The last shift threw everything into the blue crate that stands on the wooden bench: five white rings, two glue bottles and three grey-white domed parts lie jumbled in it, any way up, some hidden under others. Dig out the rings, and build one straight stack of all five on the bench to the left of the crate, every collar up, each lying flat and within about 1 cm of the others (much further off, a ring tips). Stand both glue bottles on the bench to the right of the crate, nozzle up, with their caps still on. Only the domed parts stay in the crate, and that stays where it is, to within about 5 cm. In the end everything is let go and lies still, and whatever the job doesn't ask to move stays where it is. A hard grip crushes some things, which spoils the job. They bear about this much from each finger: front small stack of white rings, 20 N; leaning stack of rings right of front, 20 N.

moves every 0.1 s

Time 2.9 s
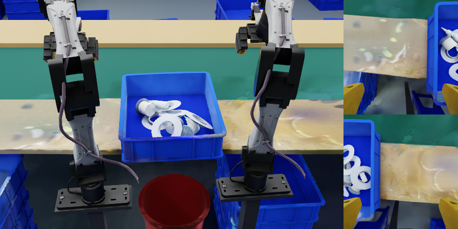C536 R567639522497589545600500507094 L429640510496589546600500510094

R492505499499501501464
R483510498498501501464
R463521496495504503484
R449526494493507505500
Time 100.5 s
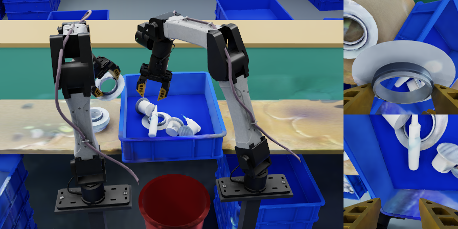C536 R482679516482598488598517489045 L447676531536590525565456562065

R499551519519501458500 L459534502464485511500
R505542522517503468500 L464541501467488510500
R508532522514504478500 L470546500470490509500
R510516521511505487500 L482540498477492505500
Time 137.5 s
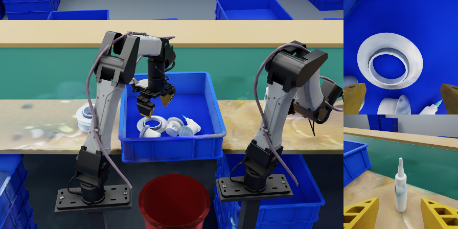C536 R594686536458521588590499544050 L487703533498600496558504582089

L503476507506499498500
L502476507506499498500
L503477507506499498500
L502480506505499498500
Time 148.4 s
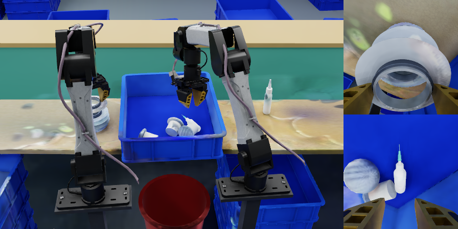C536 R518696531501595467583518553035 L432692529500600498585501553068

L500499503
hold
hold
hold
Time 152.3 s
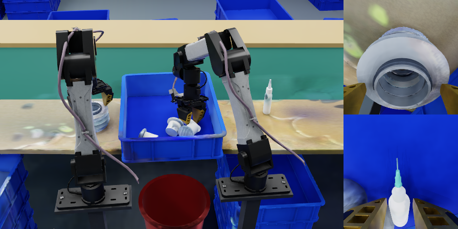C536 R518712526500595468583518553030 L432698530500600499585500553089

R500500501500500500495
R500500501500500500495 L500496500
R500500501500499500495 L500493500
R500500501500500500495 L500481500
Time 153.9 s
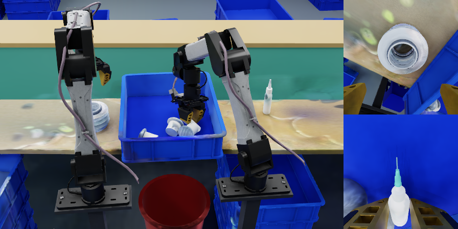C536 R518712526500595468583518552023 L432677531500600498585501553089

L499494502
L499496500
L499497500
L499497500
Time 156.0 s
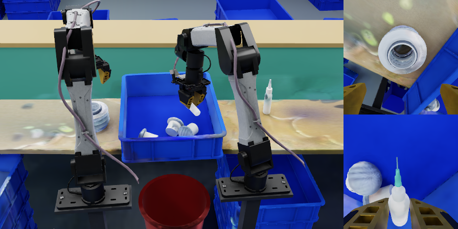C536 R518696530494598482583515554023 L431676531500600500585500553089

R517436530533507514500
R524448520530506513500
R531467512526505511500
R535478509524504511500
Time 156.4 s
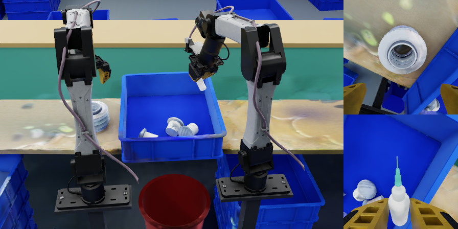C536 R525673541475592530585506552023 L431676531500600500585500553089

R541493505523503511500
R545502503524502512500
R543514500523501512500
R539520499523500512500
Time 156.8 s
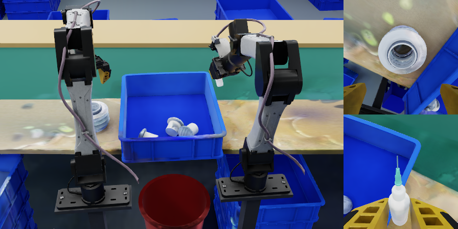C536 R542672545468572561589500546023 L431676531500600500585500553089

R532526498520498512500
R528530497518497512500
R524531497517497512500
R521532496515497512500
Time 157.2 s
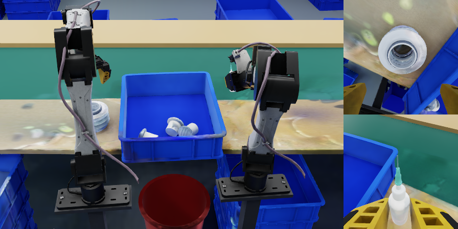C536 R554678547465547581591495542023 L431676531500600500585500553089

R518537497511496511500
R516543496507496511500
R513544495504497511500
R511543495502497511500
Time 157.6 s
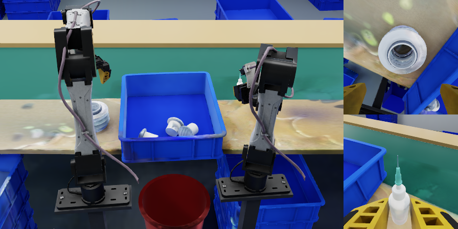C536 R562687548462529588591493541023 L431676531500600500585500553089

R506537495499497510500
R502531495497497509500
R499520496496497507500
R499515497496498505500
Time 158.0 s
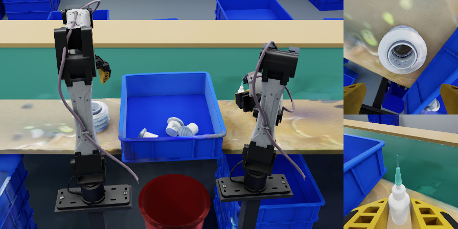C536 R563693548460526588590496543023 L431676531500600500585500553089

R500512497496499504500
R501512498496499504500
R501512498496499504500
R501512498496499504500
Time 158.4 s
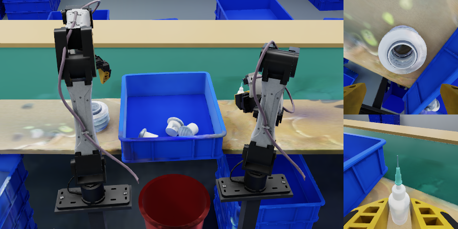C536 R563695547459527587590499543023 L431676531500600500585500553089

R501508499497500503500
R500503500
hold
hold
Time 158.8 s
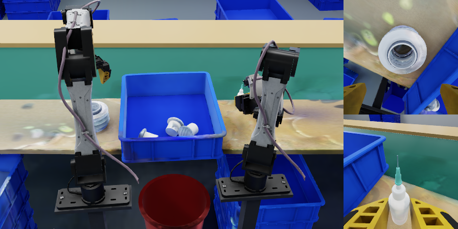C536 R562696547458528586590501543023 L431676531500600500585500553089

hold
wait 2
R501504501
R501508501
R501512500499500499500
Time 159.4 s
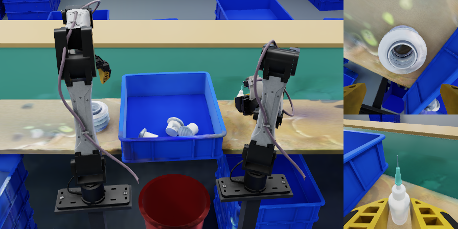C536 R563698547458528586590501543023 L431676531500600500585500553089

R500514500
R500512500
R500513500
R500510500
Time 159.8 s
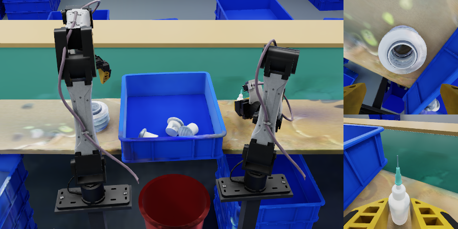C536 R563702547458528586590502543023 L431676531500600500585500553089

R500509500
R500505500
R500504500
hold
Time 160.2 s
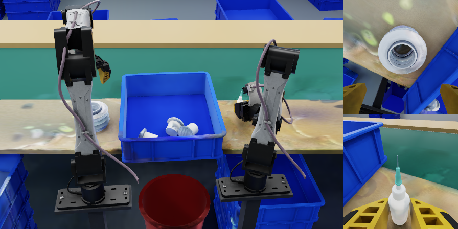C536 R563704547458528586590502543023 L431676531500600500585500553089

hold
hold
hold
hold
hold
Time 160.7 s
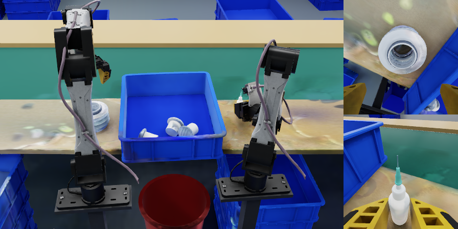C536 R563704547458528586590502543023 L431676531500600500585500553089

R500501500500500499524
R500501500500500499524
R500501500500500499511
hold
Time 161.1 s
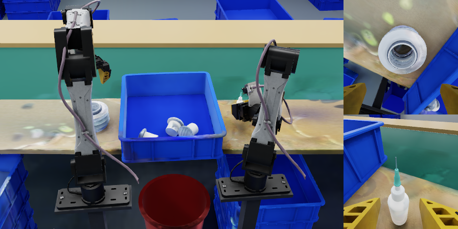C536 R563704547458528586590500544046 L431676531500600500585500553089

R500501500
R501500499
R502499497
R502498495
R505494488
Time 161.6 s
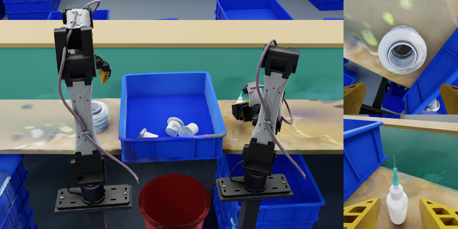C536 R563705546459529586590500543046 L431676531500600500585500553089

R507489481
R508479476
R508471475503498499500
R504462479503497499500
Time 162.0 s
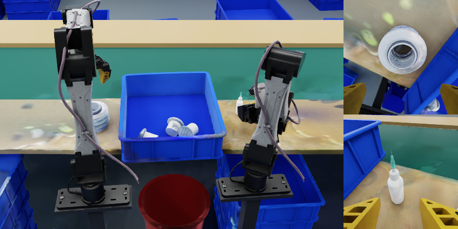C536 R568701539460532586591504541046 L431676531500600500585500553089

R502454484504496498500
R499446489506496497500
R500442494507497497500
R502448500508498497500
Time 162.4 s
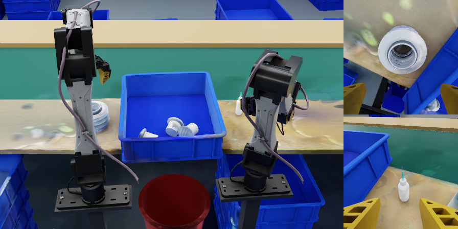C536 R567691534459534584591506542046 L431676531500600500585500553089

R504455504508498497500
R502472503506498498500
R501480503505499498500
R501484503504499498500
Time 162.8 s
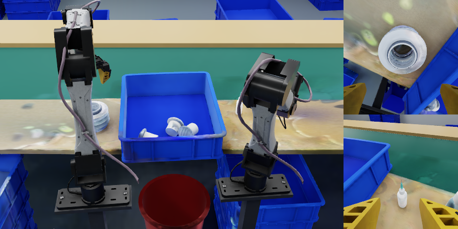C536 R568683534459531585590503543046 L431676531500600500585500553089

R501484503504499498500
R502485503504499499500
R502484503504499498500
R501487502504499499500
